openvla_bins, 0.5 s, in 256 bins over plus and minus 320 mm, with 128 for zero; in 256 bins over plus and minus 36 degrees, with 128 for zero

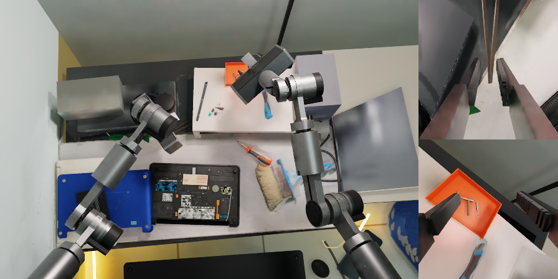R 115 -211 1262, -13 -34 93, 74 -66 -14, 64. L -123 -17 1342, 11 18 98, 57 80 -21, 17. Camera 1310, 0 -26 -97

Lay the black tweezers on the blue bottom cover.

128 128 128 128 128 128 176 128 129 130 128 128 128 47
